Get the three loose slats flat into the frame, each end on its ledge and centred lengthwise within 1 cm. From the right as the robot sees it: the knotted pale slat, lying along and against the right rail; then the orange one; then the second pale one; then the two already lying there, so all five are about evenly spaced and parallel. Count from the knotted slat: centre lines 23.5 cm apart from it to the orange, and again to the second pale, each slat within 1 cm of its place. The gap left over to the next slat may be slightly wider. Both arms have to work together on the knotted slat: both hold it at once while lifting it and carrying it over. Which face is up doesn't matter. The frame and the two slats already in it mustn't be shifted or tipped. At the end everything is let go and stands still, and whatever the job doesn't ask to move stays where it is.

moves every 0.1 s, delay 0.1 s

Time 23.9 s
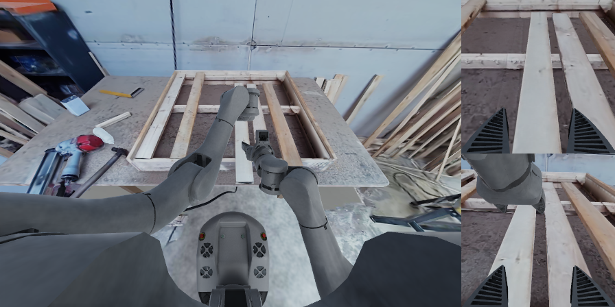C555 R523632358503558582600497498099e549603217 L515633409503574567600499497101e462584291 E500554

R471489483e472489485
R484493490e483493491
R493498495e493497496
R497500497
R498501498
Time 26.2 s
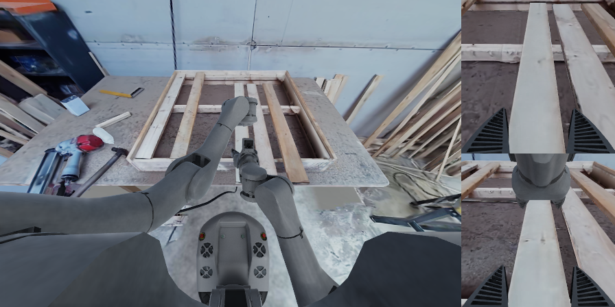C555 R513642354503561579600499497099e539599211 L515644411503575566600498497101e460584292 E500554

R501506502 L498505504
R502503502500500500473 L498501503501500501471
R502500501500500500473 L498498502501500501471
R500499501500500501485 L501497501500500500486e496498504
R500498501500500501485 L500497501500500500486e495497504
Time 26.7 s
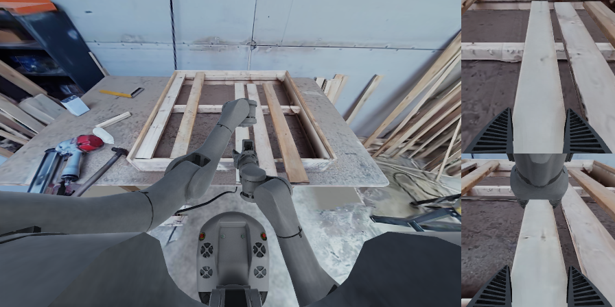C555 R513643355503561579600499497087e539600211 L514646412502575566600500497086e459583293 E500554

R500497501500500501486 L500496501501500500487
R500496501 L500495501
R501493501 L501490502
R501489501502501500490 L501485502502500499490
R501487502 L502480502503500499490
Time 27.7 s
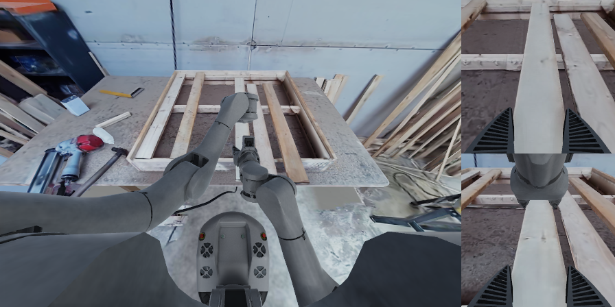C555 R513636355502558581600500497084e539599211 L514637412502572569600500497083e458584293 E500554

R502499500 L502496501
L502496501
L501496501
L501497501
L501497501
L500498501
L500498501
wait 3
B503496500
B505492500
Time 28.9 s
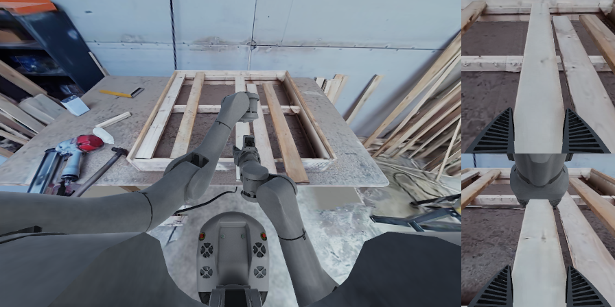C555 R513636355503558581600499497084e539599211 L515636412502572569600500497082e459584293 E500554

B506487500
L500502498 B508483500
L500503498 B508481500
L500502498 B508480500
L500500500 B500500500
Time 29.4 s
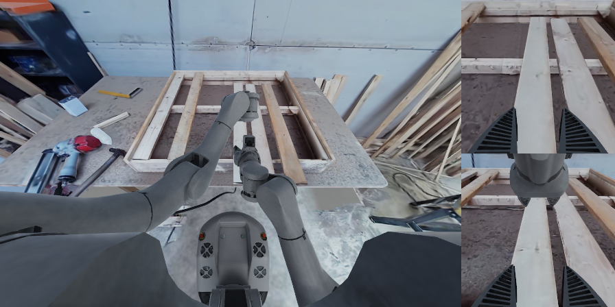C554 R518630358502558581600499497072e545594215 L520630416502572570600499498071e464578296 E500554

hold
B497509500
B496511500
B496510500
B497507500
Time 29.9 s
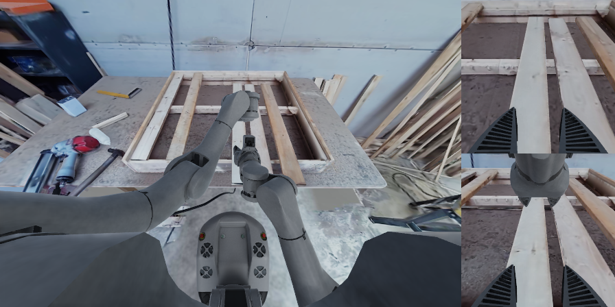C554 R519634356503558581600499496072e544597212 L521633413503572570600499496071e464581294 E500554

hold
hold
hold
hold
R496499497499500500530 L496503496499500500530
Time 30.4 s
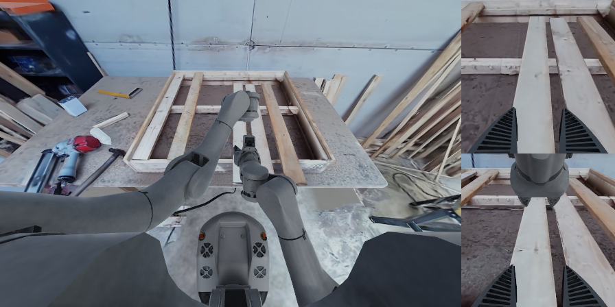C554 R516634357502558581600499498072e544597213 L517633414502572570600499498071e463582294 E500554

R492499494497500500530 L493506492498500500530
R489497492497501500515 L492508489497500500515
R492495495 L494507491497501499500
R497503499 L498509497
R500510501 L500513500
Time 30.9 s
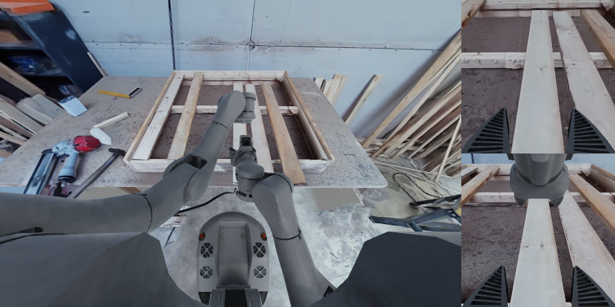C554 R513634354502561579600500498100e540596214 L514636412502574567600500498100e462583293 E500554

R501513503 L501515502
R502514504 L500516503
R501514503 L499514504
R501510503 L499510504
R501507502e498499499 L499507503
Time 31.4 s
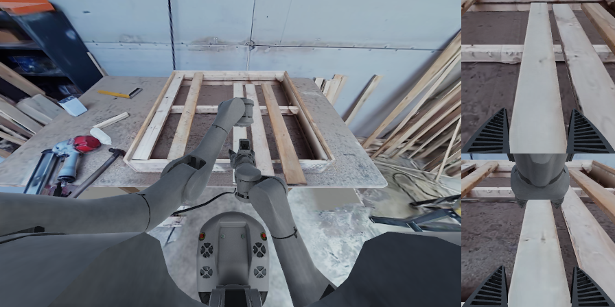C554 R513640355502561579600499498100e542597214 L514643412502575567600499498100e460583293 E500554

R501506502 L500506502
R501503501499500500472 L500503502500500500472
R501499500500500500472 L500499502500500500472
R500498500500500500482 L501497501501500500483
R501498500500500500483 L501497501501500500483
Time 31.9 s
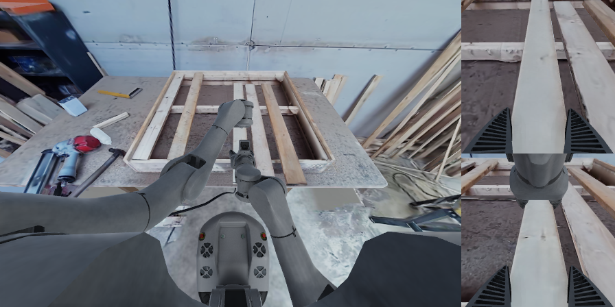C554 R513642356502562579600499498090e541597214 L514645413502575566600500498090e460583294 E500554

R501497500500500500483 L501496501500500500483
R501496500500500500484 L501495501
R501493500 L502489501501500499490
R501489500502501500490 L502484501503500499490
R501487501 L502481501503500499485
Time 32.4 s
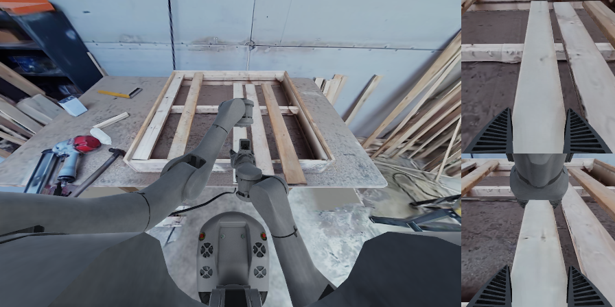C554 R513640356502561579600500498087e541597214 L514643413502574567600500498086e460583294 E500554

R500487500502500500490 L501483501502500499488
R501487500502500499490 L502484500502500499488
R502488500502500499490 L503483500502500499489
R501493500502500499489 L503489500502500499491
R500497500 L503497499
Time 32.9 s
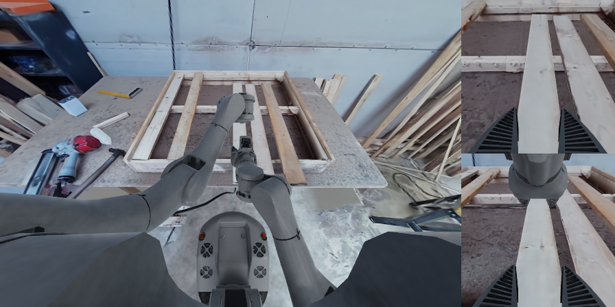C554 R513635356502559581600500498069e541597213 L514635414501572570600500498069e460584293 E500554

L502501499
R500500500 L500500500
hold
hold
hold
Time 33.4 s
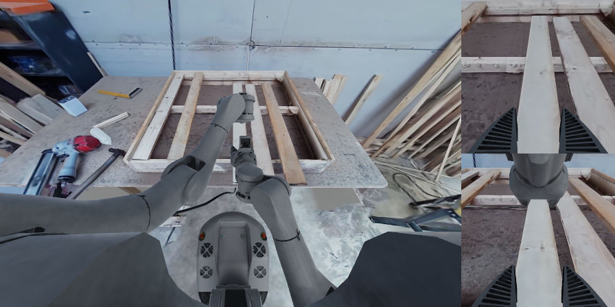C554 R513635356502558581600499498071e541597213 L514635413501571570600500498071e461583293 E500554

hold
hold
R500500501495500501516 L501501499492500500516
R500499503490500501516 L501503497484500501516
R500495507488500501523 L504499498481501501523
R498494508489500501516 L507496498481501500516
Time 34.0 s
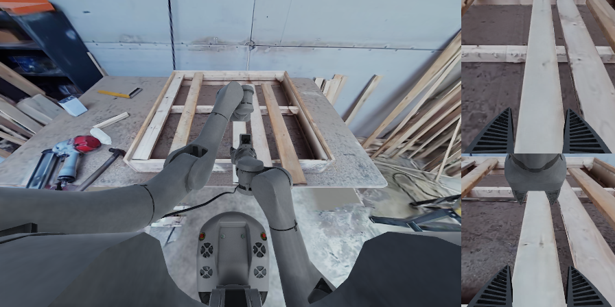C554 R513636356502566575600499498089e536596218 L513638412501582558600499499089e463577299 E500554

R497499507494500501508 L505497501490501501508
R499504506e504504514 L504499504
R501508503 L501507503
R503507504 L497508503
R501507503 L496507503
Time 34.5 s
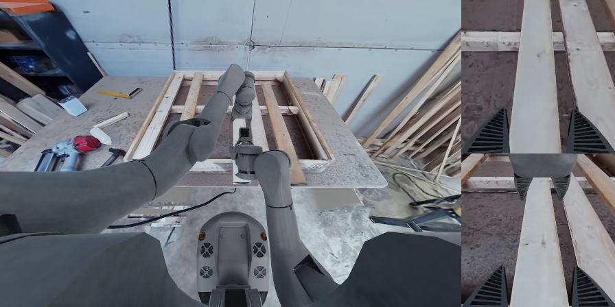C554 R513638358502572570600499498101e531596228 L515640412502588547600499498100e465563308 E500554

R499507503 L496507502e494494505
R499506502 L496506502e494494505
R500505502 L491505504
R500505501 L497504502
R500505501 L499504502
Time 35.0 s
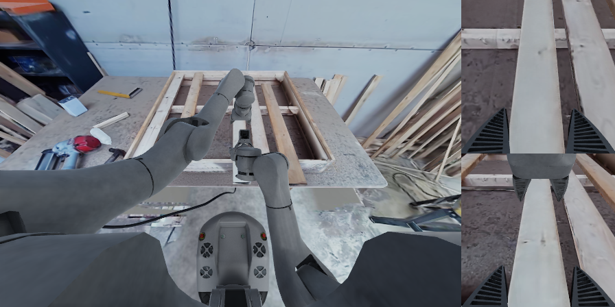C554 R513641359502571570600499498101e533597228 L515643413502588547600499498100e463562310 E500554

R499506501 L497504502
R500504501e498498498 L496502502
R500501500500500501460e496498498 L496500502500500501460
R500500499500500501460 L497498501500500501460
R498499499499499501471 L500497500500500500472
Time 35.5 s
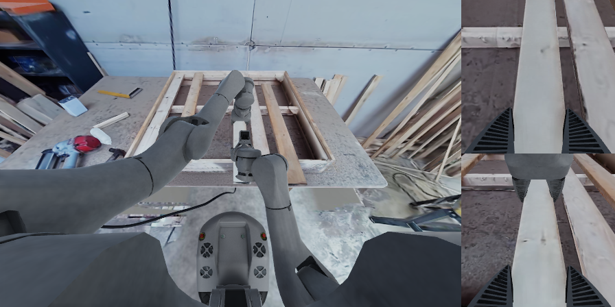C554 R513642359502571570600499498083e533597227 L514644413501588547600500498083e463561310 E500554

R498499499499499500471 L500497500500500500472
R499498500500499500471 L501496501500500500472
R499497500 L501495501e497495503
R498494500 L501490501
R497492500501500501490 L499488502502500500490
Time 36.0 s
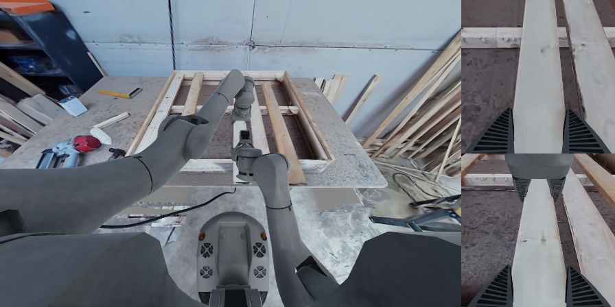C554 R513641359502571570600499498083e532597227 L514644413501589547600500498083e463560310 E500554

R498494501 L500490502
R498498500 L500496501
L500498501
L500498501
L500498501
L500497501
L500498501
L500498501
L500498501
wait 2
R499495500 L500493501
R499491500501499500490 L500487500
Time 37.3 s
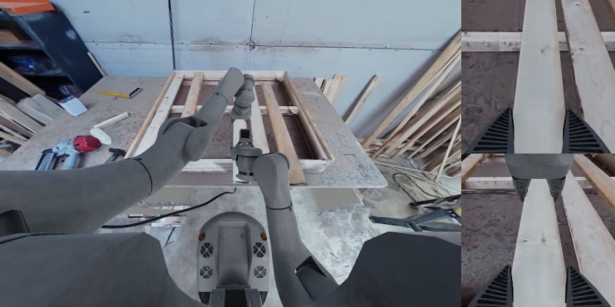C554 R513639359502571571600500498083e532597227 L514641413501588548600500498083e462562310 E500554

R500488500502499499490 L501484500502500500490
R501489499 L502484500
R501491498501500499490 L502488499502500500490
R501496499 L502494499
hold
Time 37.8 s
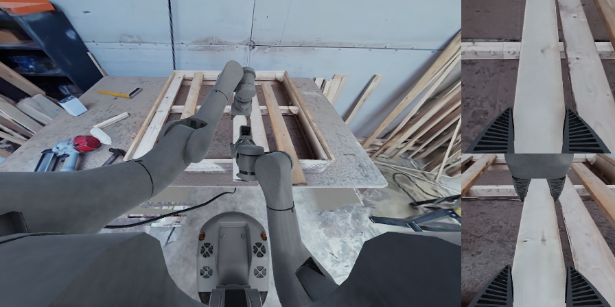C554 R513633359501569573600500498083e531596227 L514634413501586550600500498083e462563309 E500554

R500502498
R500502498
R500502499
R500501499
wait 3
B501497500
B503492500
B504488500
B506484500
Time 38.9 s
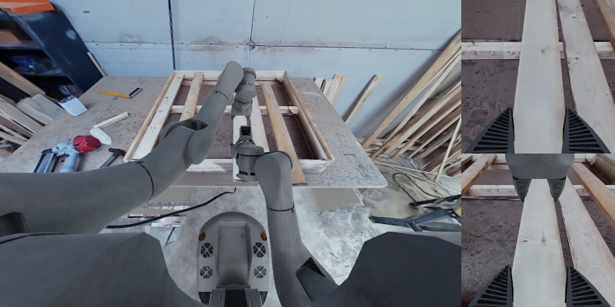C554 R513633359502569573600500498083e532596227 L514634413501586550600500499082e463564308 E500554

B507481500
B507480500
B508480500
B508479500
B508480500
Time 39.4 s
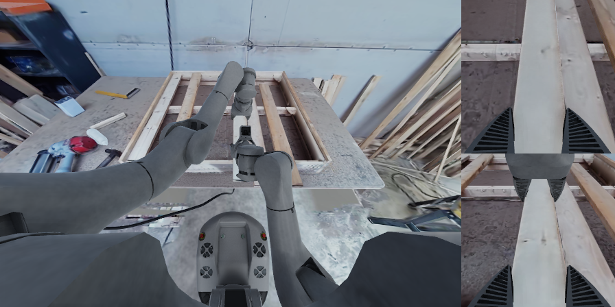C554 R513633359502569573600500498083e531596226 L514633413501586550600500499082e463564308 E500554

B508479500
B508479500
B508479500
B508479500
B508480500
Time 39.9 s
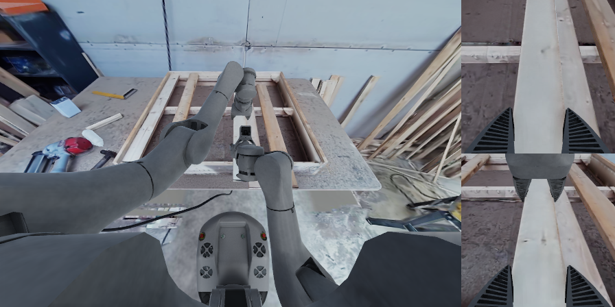C554 R517629359502569573600500497083e534592227 L518630413501586550600500498082e466560309 E500554

B508480500
B508480500
B508480500
B508480500
B508479500
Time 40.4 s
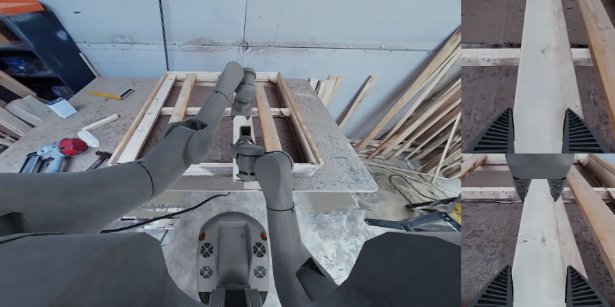C554 R514632359502569573600500498083e533595226 L515632413501586550600500498082e464563308 E500554

B507479500
B507479500
B508479500
B508480500
B508480500
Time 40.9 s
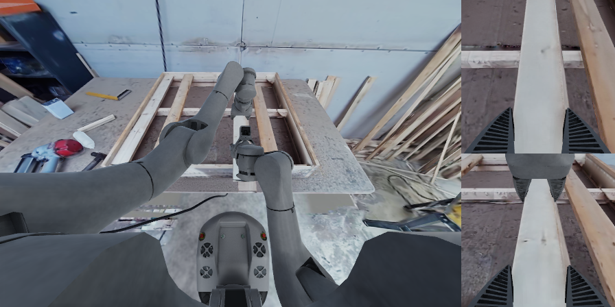C553 R509629359502569573600500497083e527592227 L510630413501586550600500498082e458560309 E500554

B508480500
B508480500
B508479500
B508479500
B508479500
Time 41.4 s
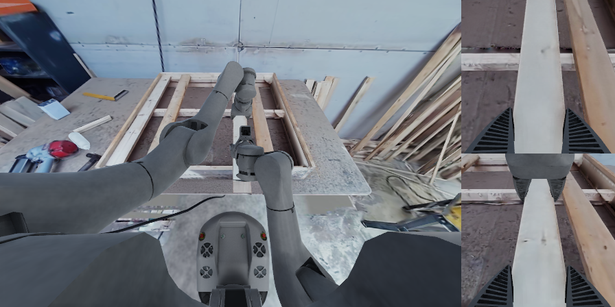C554 R511636360502569573600500497083e528599227 L512637414501586550600500498082e460567309 E500554

B508479500
B508480500
B508480500
B508480500
B508480500
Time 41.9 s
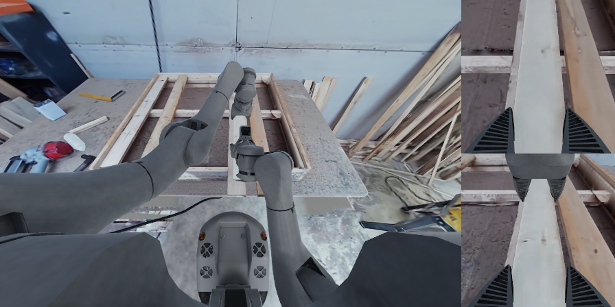C554 R513632359502569573600500498083e532595226 L514632413501586550600500498082e463563308 E500554

B508480500
B508479500
B508479500
B508479500
B508479500
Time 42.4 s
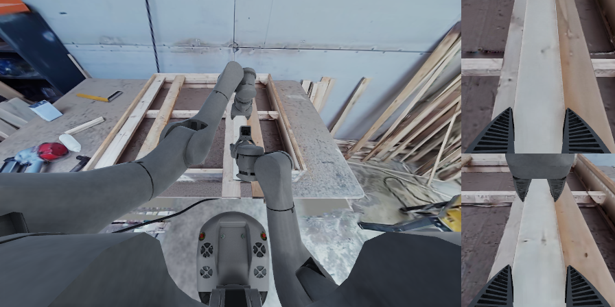C554 R517631359502569573600500497083e535594227 L518631413501586550600500498082e466562309 E500554

B507480500
B507480500
B507480500
B508480500
B508479500
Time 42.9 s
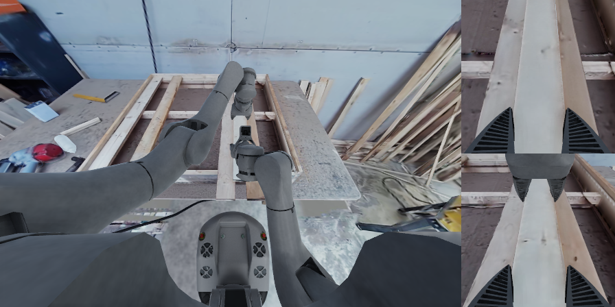C554 R517633362503569573600500496083e533596230 L519633416502586550600500497082e466564312 E500554

B508479500
B508479500
B508479500
B508480500
B508480500
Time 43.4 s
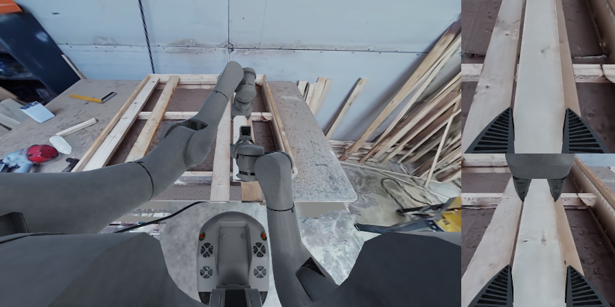C554 R514633357502569573600500497083e531596225 L515633411501586550600500498082e463564307 E500554

B508480500
B508480500
B508479500
B508479500
B508479500
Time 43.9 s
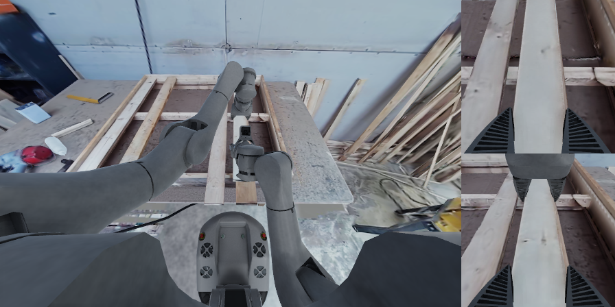C555 R514633360503569573600500496083e530595228 L516633414502586550600500496082e462563311 E500554

B508479500
B508480500
B508480500
B508480500
B508480500
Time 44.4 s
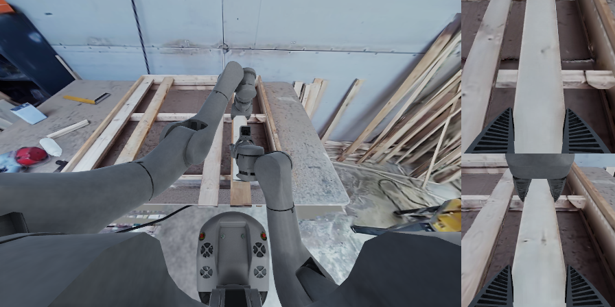C554 R517637359502569573600500497082e534599227 L518637413501586550600500498082e466567309 E500554

B508479500
B508479500
B508479500
B508479500
B508480500
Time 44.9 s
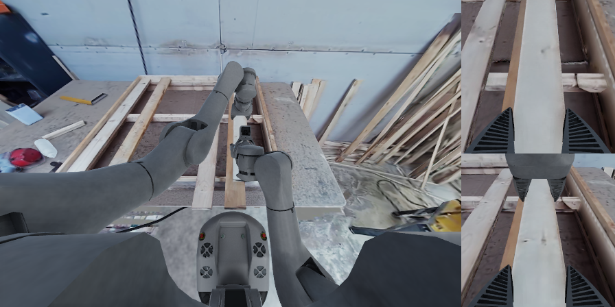C554 R513632360502569573600500498082e531595227 L514632414501586550600500498082e463563309 E500554

B508480500
B508480500
B508480500
B508479500
B507479500
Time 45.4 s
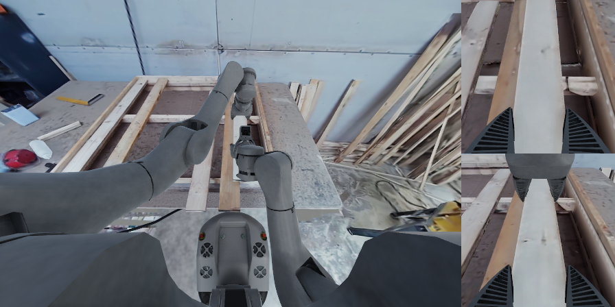C554 R515631359502569573600500498082e533593226 L516631413501586550600500498082e464561308 E500554

B507479500
B508479500
B508480500
B508480500
B508480500
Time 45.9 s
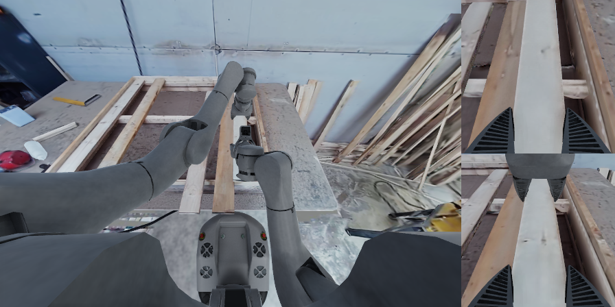C554 R516632360501569573600500499082e536595228 L516633414500586550600500500082e467563309 E500554

B508480500
B508480500
B508479500
B508479500
B506484500
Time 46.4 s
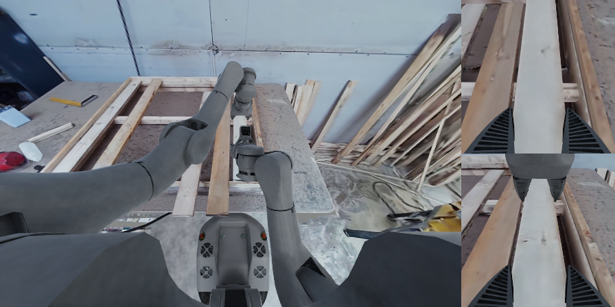C554 R512630360502569573600500497082e530593227 L514630414501586550600500498082e461561309 E500554

B504489500
B503493500
hold
hold
hold
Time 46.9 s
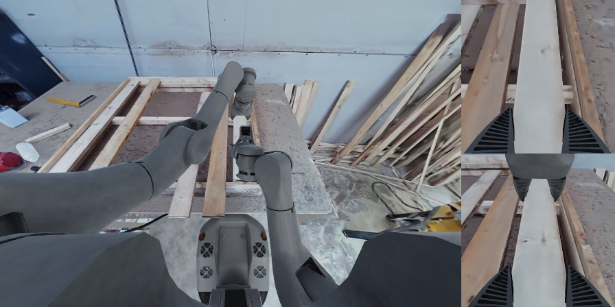C553 R515632361502569573600500498082e534595229 L516632415501586550600500499082e465562310 E500554

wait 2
R504503502 L503503502
R508507504500499501490 L507507504500499500490
R510507506 L508507506
R506508505 L504508505
R501510503 L500510503
R499513502 L498513501
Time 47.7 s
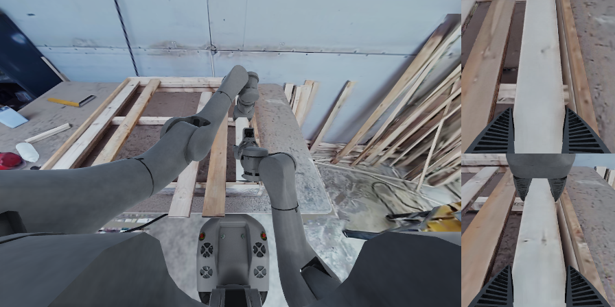C553 R518636362501569572600499499082e538596229 L519636416501586550600500499082e466559311 E500554

R499515501 L498515501
R499512500 L498513500
R499508500 L498510500
R500507501 L498508501
R499503501500499501514 L498505501500499500514
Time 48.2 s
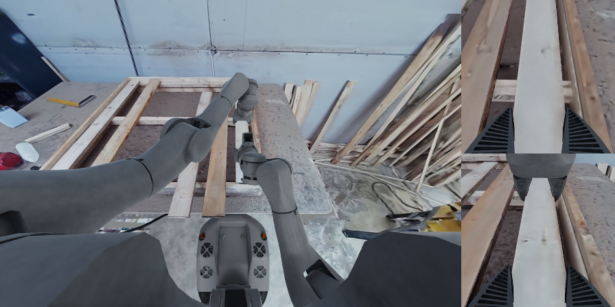C553 R518642362501569572600499499082e541597227 L519642416501586550600500499082e466560311 E500554

R499500501500499501513 L498501501500499500513
R500498502500500501512 L499499501500499500512
R503496504 L498502499
R503496504 L497503498
R503496503 L497503498
